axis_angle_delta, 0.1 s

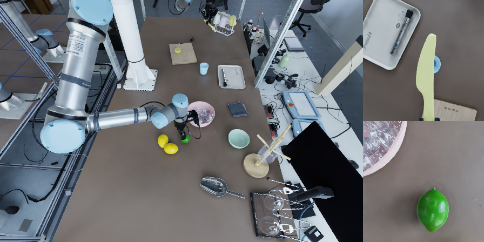R 379 -593 101, 0 -1 -100, 32 -95 0, 76. L 534 187 412, 0 2 -100, -90 -44 -1, 17. Camera 421 -1127 1002, -4 57 -82, 100 7 0

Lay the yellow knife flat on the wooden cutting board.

right position: 0.0 0.0 0.0; rotation: -0.71 0.42 -0.57 0.1; gripper: 7.6
left position: -0.1 5.1 -12.0; rotation: 0.00 0.00 -1.00 3.8; gripper: 0.0
